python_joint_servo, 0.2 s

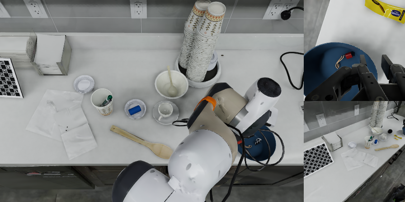R joints -24 20 -18 -105 8 127 22, 491 -412 114, 1 -2 -100, 91 41 0, 29. Camera 122 -73 1075, 46 -1 -89, 0 -100 1
arm.servo_j([-0.415, 0.350, -0.308, -1.834, 0.134, 2.221, 0.380])
arm.gripper.move(0.029)

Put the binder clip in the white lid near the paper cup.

arm.servo_j([-0.489, 0.451, -0.309, -1.690, 0.177, 2.154, 0.289])
arm.gripper.move(0.030)
